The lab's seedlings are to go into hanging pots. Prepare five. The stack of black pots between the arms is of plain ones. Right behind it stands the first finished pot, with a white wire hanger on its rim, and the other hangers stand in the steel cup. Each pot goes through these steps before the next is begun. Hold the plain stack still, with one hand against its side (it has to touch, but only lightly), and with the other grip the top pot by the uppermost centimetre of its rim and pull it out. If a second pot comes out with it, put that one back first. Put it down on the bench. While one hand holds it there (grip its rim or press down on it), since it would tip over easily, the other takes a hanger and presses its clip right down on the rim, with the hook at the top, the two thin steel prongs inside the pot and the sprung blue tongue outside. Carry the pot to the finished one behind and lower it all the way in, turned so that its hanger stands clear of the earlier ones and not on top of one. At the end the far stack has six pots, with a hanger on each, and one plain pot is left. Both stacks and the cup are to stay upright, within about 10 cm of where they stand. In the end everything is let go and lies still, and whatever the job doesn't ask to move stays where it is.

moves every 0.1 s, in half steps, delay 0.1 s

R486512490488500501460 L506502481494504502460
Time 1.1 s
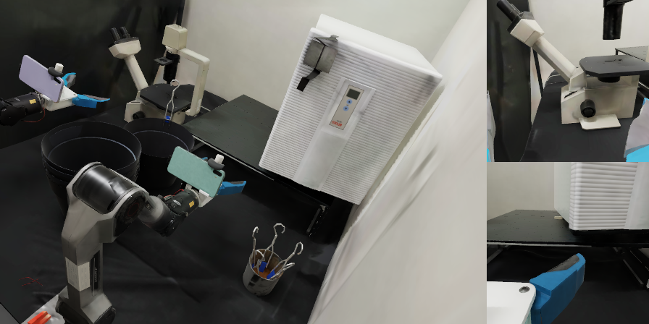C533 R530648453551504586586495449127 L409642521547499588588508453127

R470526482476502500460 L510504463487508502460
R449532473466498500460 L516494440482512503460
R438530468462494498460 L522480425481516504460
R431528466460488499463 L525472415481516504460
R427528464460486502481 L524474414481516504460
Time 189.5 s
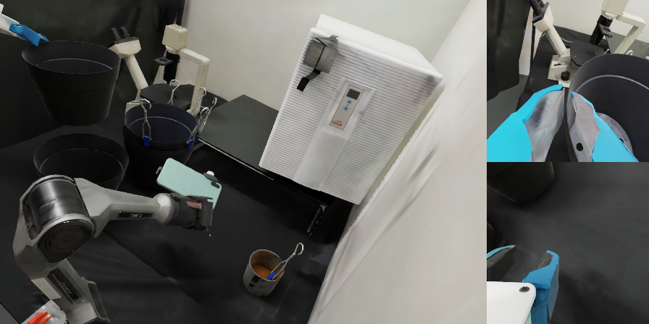C533 R496672418487573567597525491042 L385599487547542577588473461001

R602484474485542493500 L448524564504478495500
R603484473487542492500 L453536558503482498500
R603484473487542492500 L454544553503484500500
R602484471490542493500 L461556542502488503500
R602484471490540493500 L468562535503492505500
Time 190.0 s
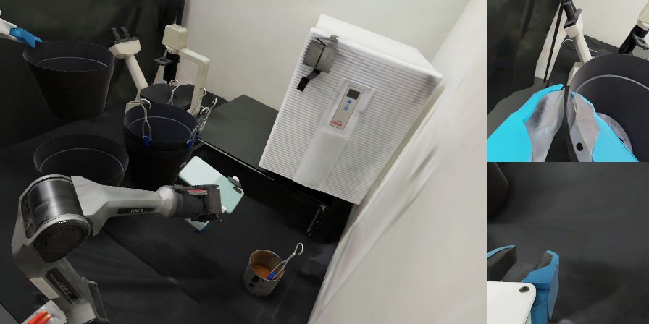C533 R513669414506579561591521464042 L375607499537542583592472473001

R602488471488540494500 L474566526502494506500
R601490469488540494500 L476564517505496507500
R603492468488542494500 L477558512505496507500
R600492468489542495500 L477556509506496505500
R600490468489540495500 L479558508506496505500
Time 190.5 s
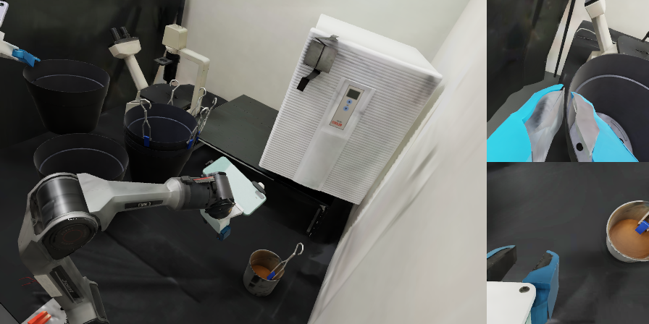C533 R528665410522582553580516442042 L371623503532546583594477476001

R600490468489540495500 L479560508506496505500
R600490468490540493500 L480562507506496505500
R599492466490540493500 L482562506505496504500
R599492466490540493500 L483562504505496504500
R597490467491540494500 L486562505505496504500
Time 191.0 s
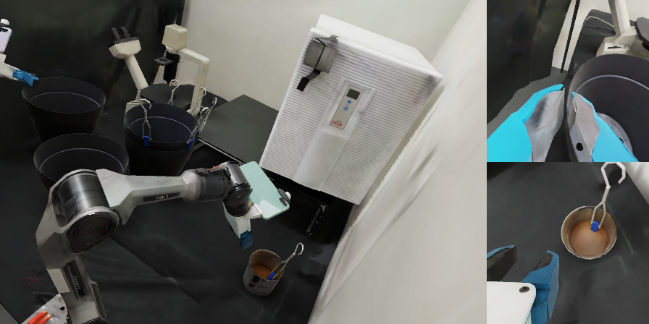C533 R547663404538585537558510419042 L368642504529548583596481478001

R596490468493540493500 L490556500504496502500
R589492466491538494500 L493548497503496500500
R562498473492526496500 L496528498
R554498476492522496500 L499512498
R551498478492522496500 L501508494
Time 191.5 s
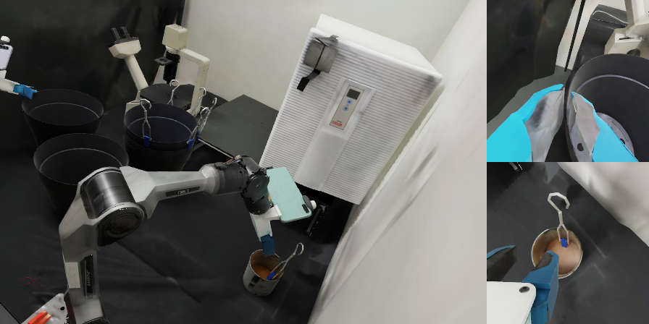C533 R562660400548584525537506407042 L366652505526547584596482480001

R551498478494522495500 L501508494
R546500479494518495500 L501508494
R540500484494514495500 L500508493
R535498487495510496500 L500506493
R532498489495508496500 L501508494
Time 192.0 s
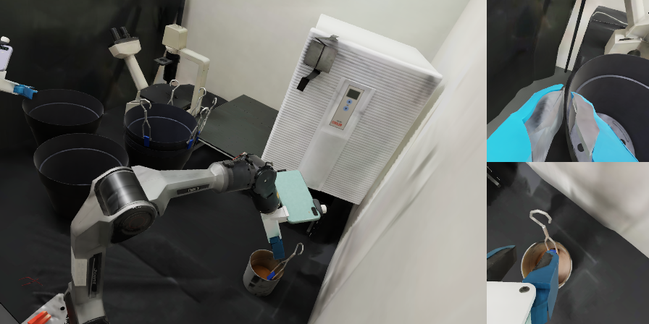C533 R570659397553583516523504403042 L367652505526546585596482480001

R530498491495508496500 L499508496
R529500489495508496500 L501506494
R529500489495508496500 L500508497
R525500490495506496500 L500508497
R519502492495504496500 L500506497
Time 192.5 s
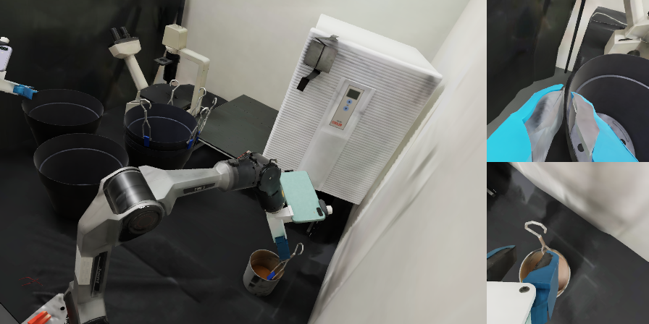C533 R574658397555583513517504402042 L367652505526546585596482480001

R514502492 L500506497
R513502493 L500506497
R513504493 L500506497
R511504492 L500506497
R510504493 L500506497
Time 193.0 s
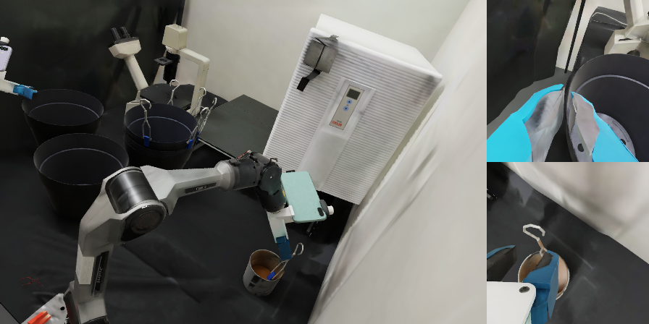C533 R575658397555582512516503401042 L367652505526546585596482480001

R508500497 L500506497
R504498499 L500504497
L500504497
L502504499
L502504499
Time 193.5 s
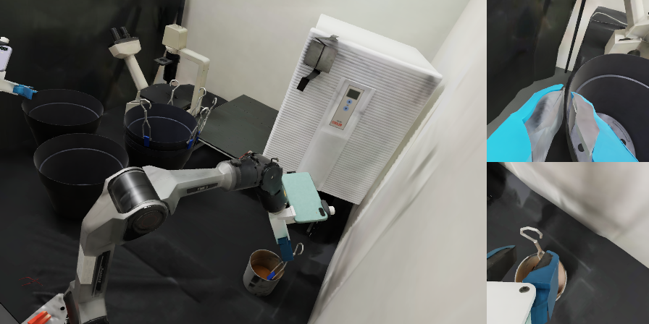C533 R576659396556582510516502401042 L366652505526546585596482480001

L502504499
L502504499
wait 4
R510514500
R517526500498498501500
R518528502
R520526503
R520522503
R520522503
R518522502
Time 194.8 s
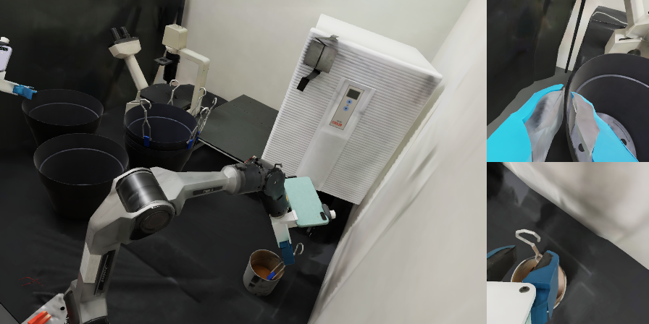C533 R579663397555583510517501401042 L366652505526546585596482480001

R514522500
R513522501
R513520501
R513518501
R510514497
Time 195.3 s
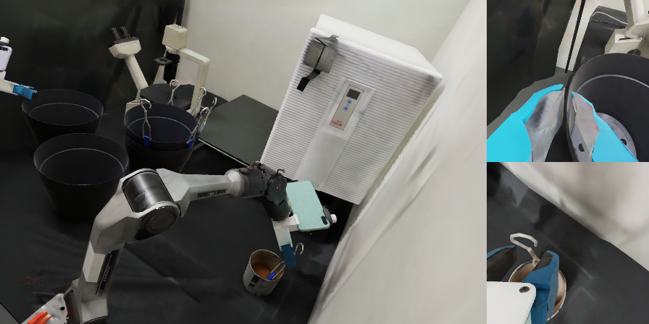C533 R581666398555583510517501402042 L366652505526546585596483480001

R508510497
R506508498
R504508499
R504508499
R503506498
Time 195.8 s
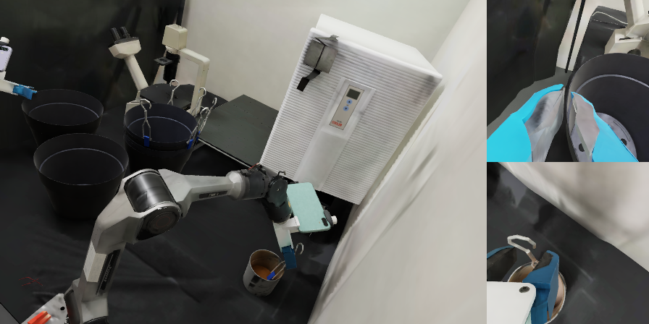C533 R582667397555583510517501402042 L366652505526546585596483480001

R502504499
hold
hold
hold
R500500500500500500460
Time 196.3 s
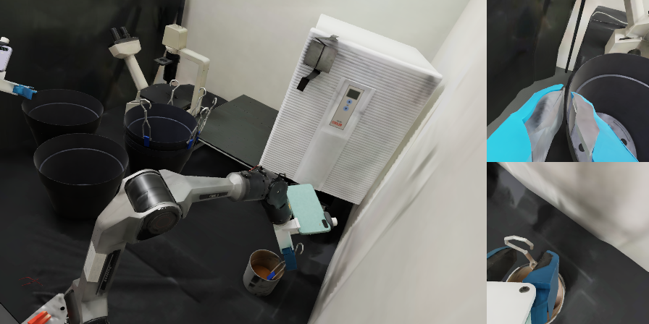C533 R582668397556582511517501401042 L366652505526546585596483480001

R500500500500500500460
R498500501500500500474
R500500500500500500494
hold
hold
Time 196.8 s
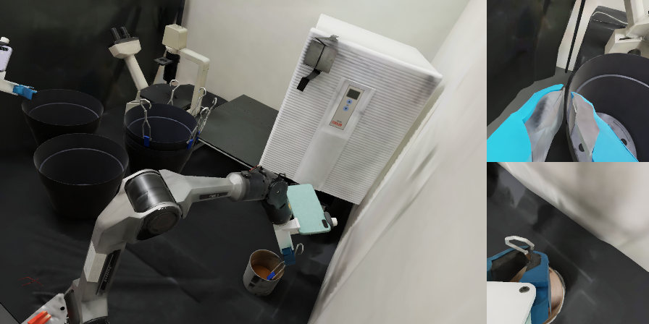C533 R582668397555583510517501401005 L366652505526546585596483480001

hold
R492486499500500503496
R485470496498498504496
R484448494
R487432495
R489422498500498497496
R489418498501494494496
R486416500500492493496
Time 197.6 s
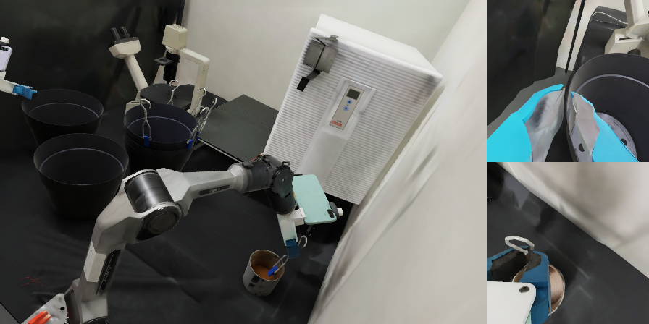C533 R581659397555583510519500402005 L366652505526546585596483480001

R483412504500488490496
R477408509501486487496
R470408514501482487496
R454414521502478489496
R440422526501474492496
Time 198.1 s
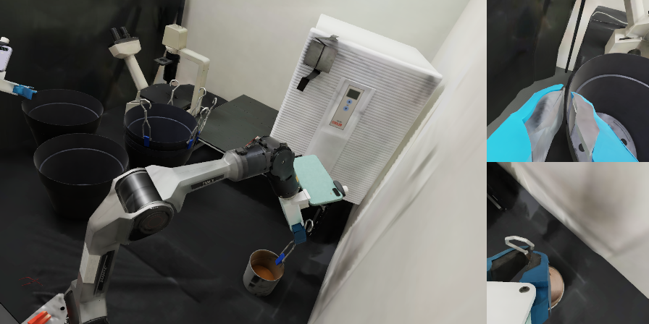C533 R580644397559579514527497404005 L366652505526546585596483480001

R426434531504472495496
R418444534505470497496
R414454535505470497496
R408464534504470499496
R407474532504470499496
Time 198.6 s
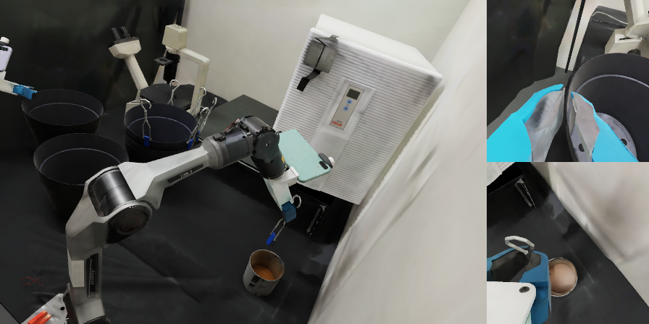C533 R567633403559576527545498410005 L366652505526546585596483480001

R407476532506472501496
R407478532506470501496
R406478533506470501496
R404480532506470501496
R403482530506470501496
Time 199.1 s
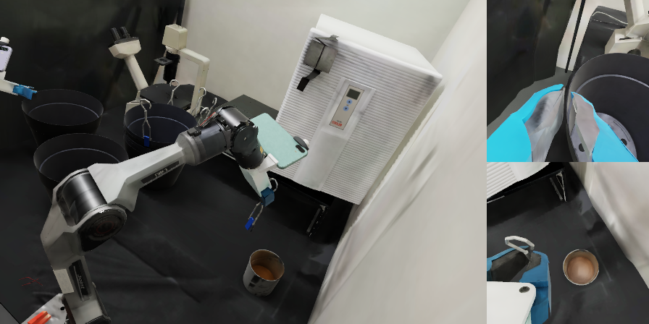C533 R551629409552575541561501421005 L366652505526546585596483480001

R402482528507470500496
R402482528507470500496
R405482529507470500496
R406480530507468500496
R405480529507468500496
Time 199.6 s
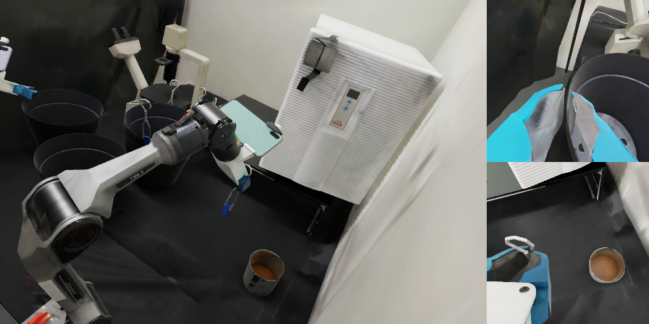C533 R533627415543573553575504434005 L366652505526546585596483480001

R402480528507468500496
R401482527507468500496
R401484524507468500496
R401484524507468500496
R403482525509466499496
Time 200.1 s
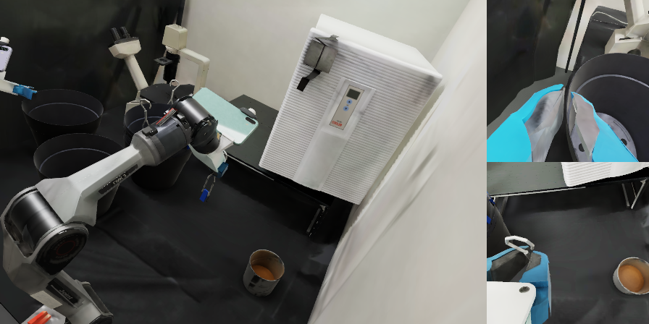C533 R516624421531570564587506452005 L366652505526546585596483480001

R403480525510466500496
R404478524510466500496
R405476526512468499496
R404478524512468499496
R404476524512468499496
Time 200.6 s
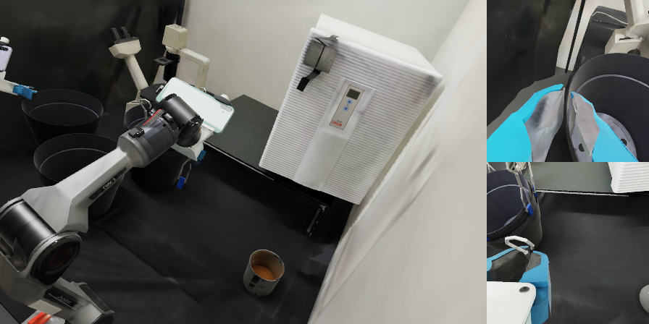C533 R499623426515567572596507473005 L366652505526546585596483480001

R407474528513466498496
R408474526513466498496
R408474526513466498496
R407474525513468498496
R407474525514468500496
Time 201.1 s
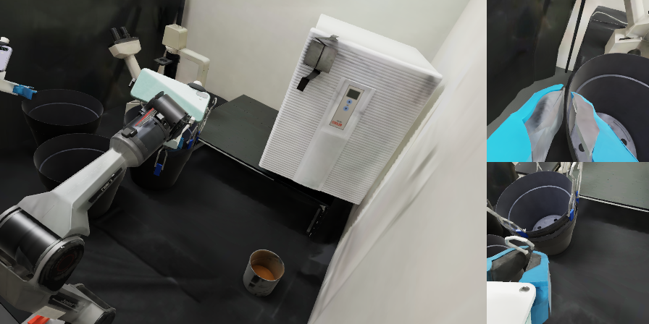C533 R482621432499563578600507496005 L366652505526546585596483480001

R408474526514468500496
R407474528514466500496
R408478529512466499496
R410484532510468500496
R413486540510470500496
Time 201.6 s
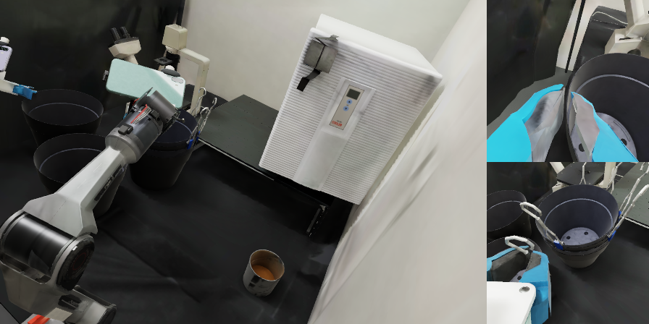C533 R464618437481558580598506519005 L366652505526546585596483480001

R417480545513470501496
R419478548513470501496
R420478550514470502496
R418478551513472501496
R418480551513472501496
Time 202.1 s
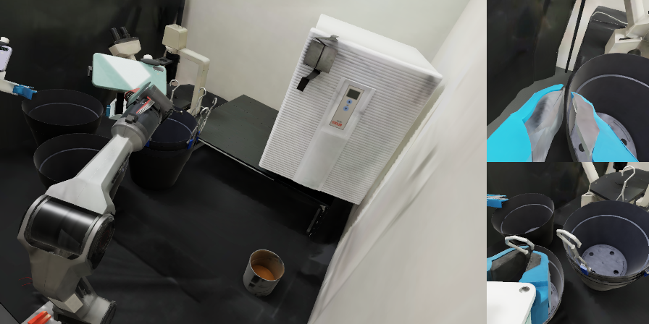C533 R449619446465554577592504539005 L366652505526546585596483480001

R420480550511474502496
R420482550512474503496
R420482550514474502496
R420482550514474502496
R422484549513476501496
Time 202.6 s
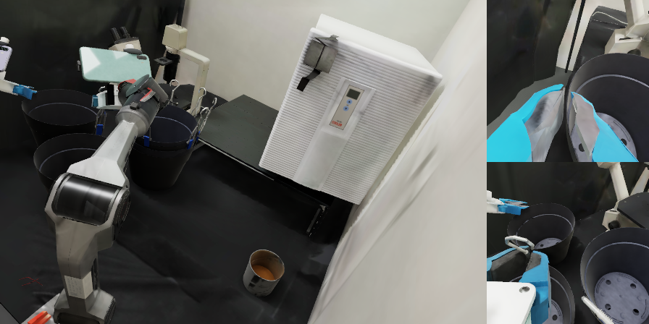C533 R434619456452550572583501555005 L366652505526546585596483480001

R425484546513476501496
R443484531511484502496
R450486526511486502496
R453484524510486500496
R453484524508486501496
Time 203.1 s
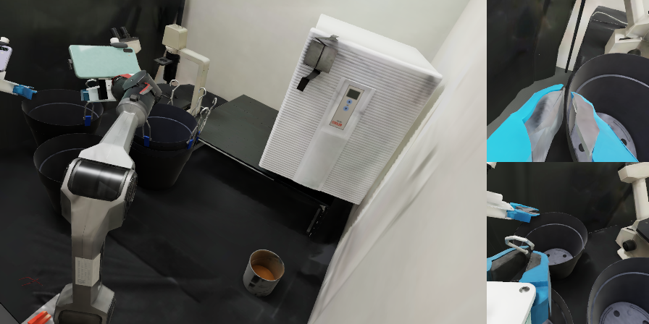C533 R424620464444547568576498565005 L366652505526546585596483480001

R460486519508488501496
R469486508507492503496
R472486505505494504496
R473484507505494504496
R474486509504494502496
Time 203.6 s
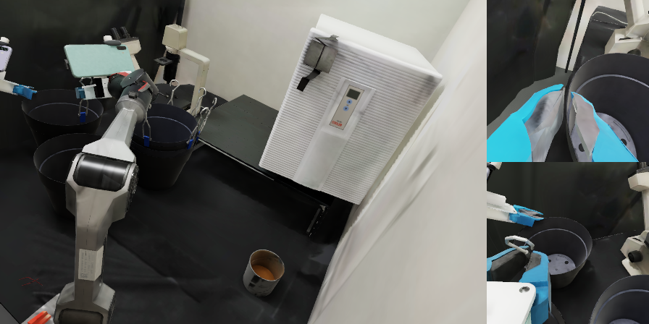C533 R418621468440545566572495569005 L366652505526546585596483480001

R474486509504494502496
R474486509504494502496
R473488507506492501496
R478488504504494502496
R480484500504496502496
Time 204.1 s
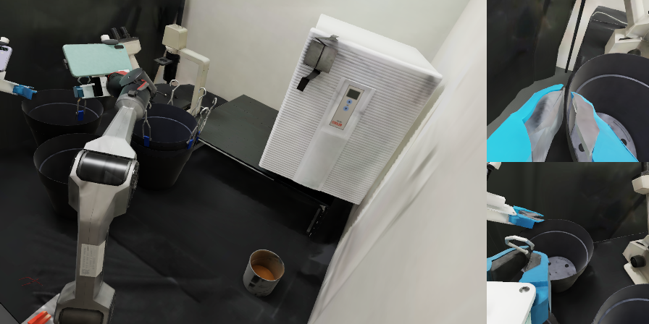C533 R416623470438545565570494571005 L366652505526546585596483480001

R483482497504496502496
R485480496503496505496
R488480497
R487482495
R489486495
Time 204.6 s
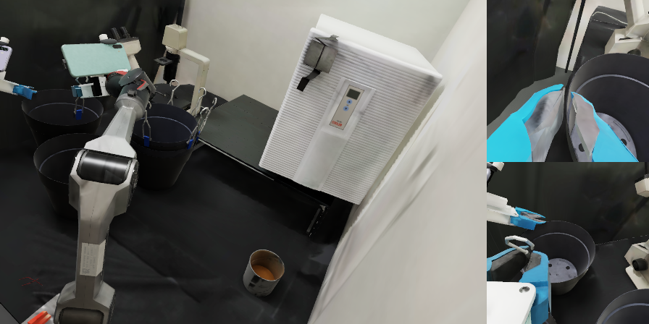C533 R415622471437544564569494572005 L366652505526546585596483480001

R493492497
R495494496
R496498498
hold
hold
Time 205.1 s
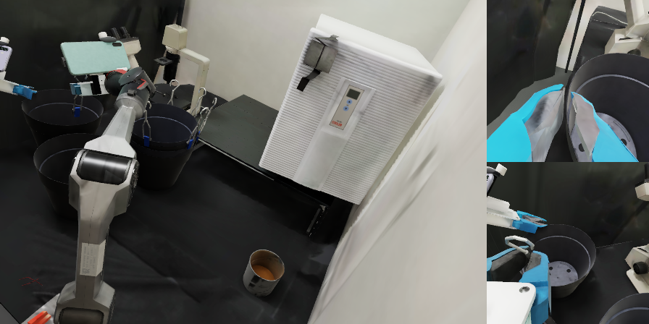C533 R414621471436543564569494572005 L366652505526546585596483480001

hold
R501512502497500500496
R503520505496500498496
R503526508493502497496
R503524505
R504522502
R507522500494502499496
R509526499493502497496
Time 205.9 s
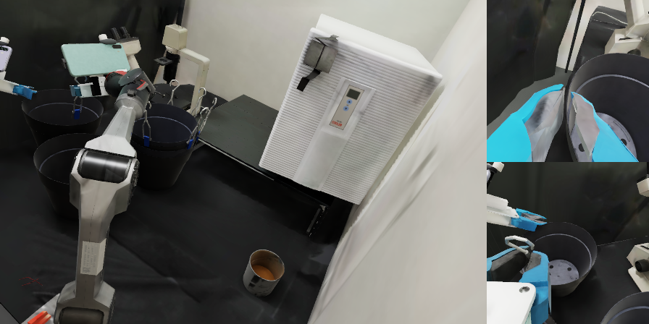C533 R413623471436544563569496572005 L366652505526546585596483480001

R510528497493502497496
R514530495493502497496
R511528495493502497496
R510520497
R510512497
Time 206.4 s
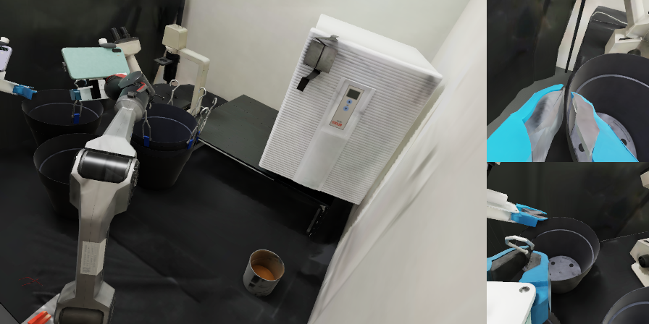C533 R414626470436546562569497572005 L366652505526546585596483480001

R510510497
R510510497
R510510497
R510508500
R509504499
R506502498
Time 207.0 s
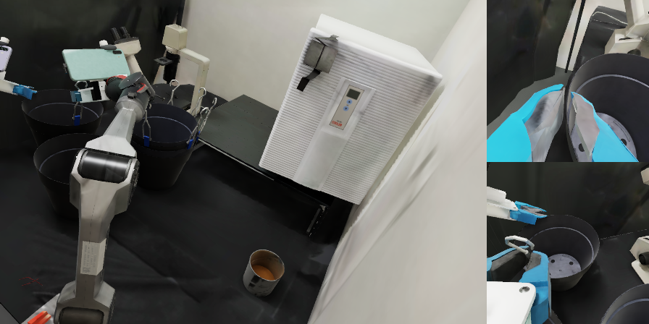C533 R414627470437547562569497572005 L366652505526546585596483480001

hold
hold
R499496498
R500496500
hold
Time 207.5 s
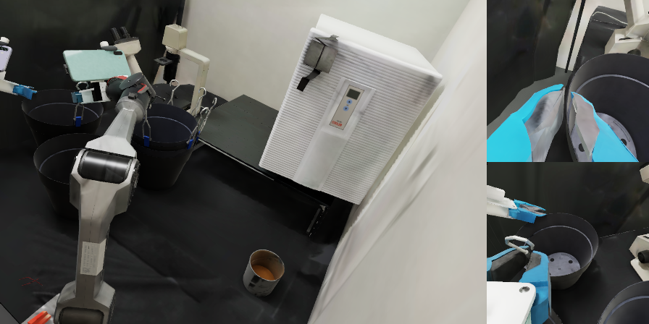C533 R415627470437547562569498572005 L366652505526546585596483480001

R500504503
R500510503497500500496
R499524506494500499496
R497534507493498497496
R498554504492498496496
R498568501491496494496
R499572498490496493496
R498570497490496493496
R498576497487496492496
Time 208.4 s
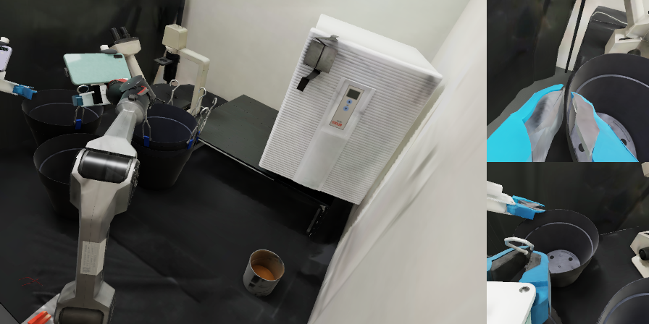C533 R415630470438548562569498572005 L366652505526546585596483480001

R498580494487496492496
R498584494486494490496
R499588491486494490496
R497584490486494490496
R499588488483492490496
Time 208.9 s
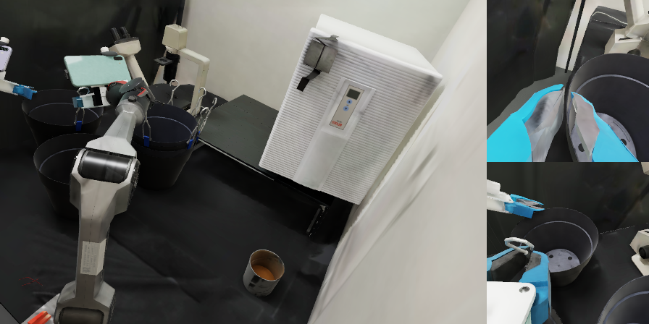C533 R415632471438549562570498571005 L366652505526546585596482480001

R498588487483492490496
R500590486482492488496
R500588490483494490496
R499588488483494490496
R499588488483494490496
R499588488483494490496
R498588487483492490496
R498588487481492491496
R498588487481494491496
R499586488483494490496
R497558495489496495496
R494528502494498499496
R494520502496498501496
R492510503498498501538
R492496506502498503538
R505490497501502502526
R519484489500508500507
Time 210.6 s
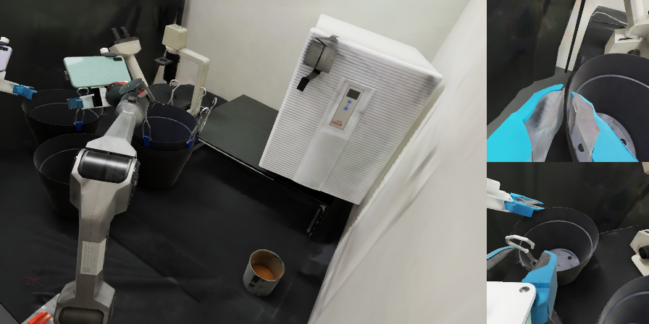C533 R415632471438548562570497572038 L366652505526546585596482480001

R535482470499512498500
R549480458500514497500
R557486452499518496500
R562492453499520496500
R565496456499522496500 L497490507
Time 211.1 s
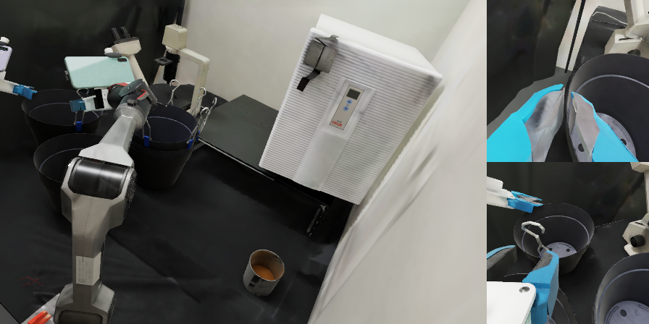C533 R423628462444550566575497566042 L366652505526546585596482480001

R569498458500524497500 L494480516498500501500
R571498462499526498500 L494452526
R571500462499526498500 L496428535504498502500
R567502467499526498500 L499404533508498501500
R562502470500524497500 L502378533513498501500
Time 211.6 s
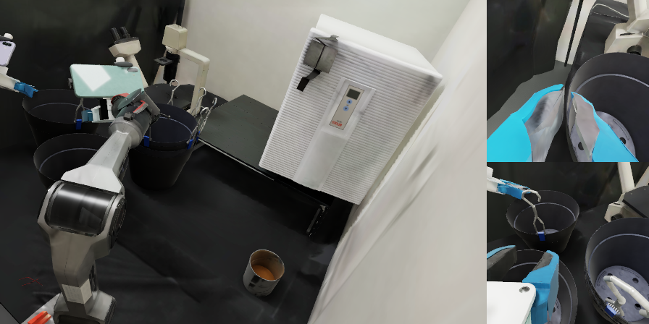C533 R434628452454552572583497556042 L367651506527551582596482479001

R551502478502520499500 L503370532518498497500
R549502479502520499500 L508354531523498494500
R551502478502520499500 L514346530523498491500
R549502479502520499500 L516348526521498492500
R551502478502520499500 L518344522523498491500
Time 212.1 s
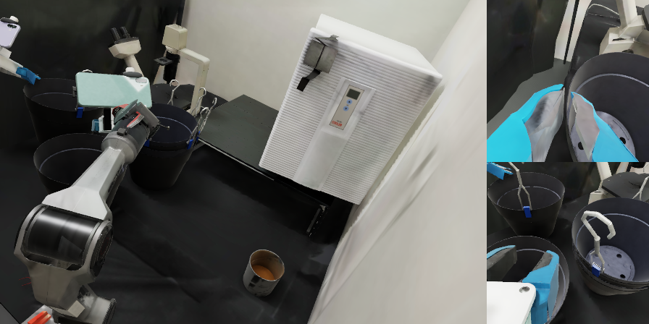C533 R444628444465554577590496544042 L368641507528555579596484477001

R554502479502522499500 L520344520523498491500
R551502478502520499500 L521348519522498489500
R553502477500520497500 L523346515523498488500
R554502476502522496500 L527344513522498486500
R550504477502520499500 L527350510522498486500
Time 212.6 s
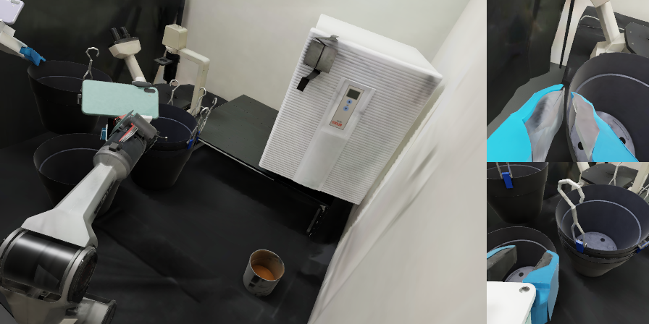C533 R455629437477554581595495530042 L373623508530554579596483475001

R551506476502520499500 L531348509524498485500
R554506476502522499500 L535348507524498483500
R548504478503520498500 L535354507524498483500
R555506473502522496500 L540354504526500481500
R563504467502526496500 L547354501525502480500
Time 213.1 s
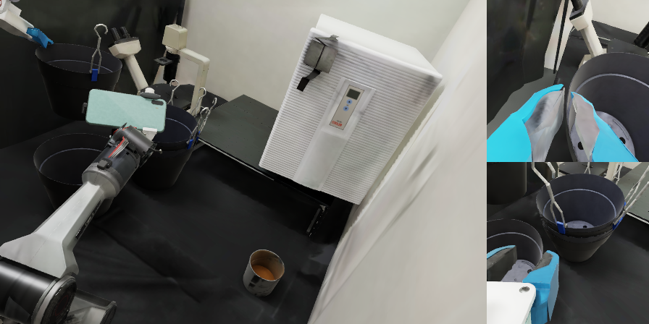C533 R464630430489554583598494517042 L380607508532552579595480474001

R551502478503520498500 L537374503524500483500
R553502474503522498500 L546382502524502483500
R557506469503524498500 L556384499526504484500
R557504466503526498500 L570384499527506486500
R555502470503524498500 L578386496528508485500
